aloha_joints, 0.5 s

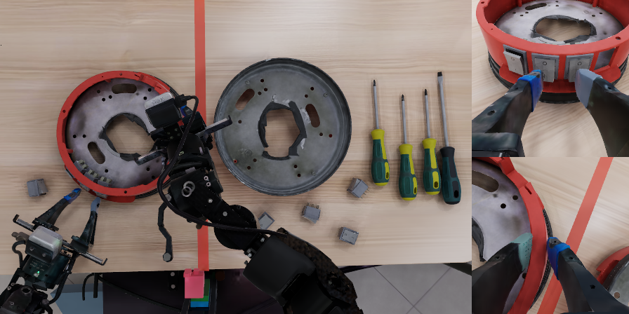R joints 33 2 -61 55 32 -26 -29, 377 36 70, 65 20 -73, 37 -92 8, 13. L joints 7 -46 52 62 -39 -4 -49, 232 193 61, 85 -45 -27, -47 -88 0, 29. Camera 296 -39 808, 0 -4 -100, -2 -100 4
[0.121, -0.809, 0.902, 1.083, -0.683, -0.064, -0.848, 0.31, 0.569, 0.041, -1.057, 0.959, 0.561, -0.459, -0.511, 0.14]

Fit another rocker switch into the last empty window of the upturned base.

[0.181, -1.012, 0.903, 1.270, -0.689, -0.046, -0.690, 0.52, 0.558, 0.042, -1.065, 0.957, 0.569, -0.451, -0.538, 0.00]
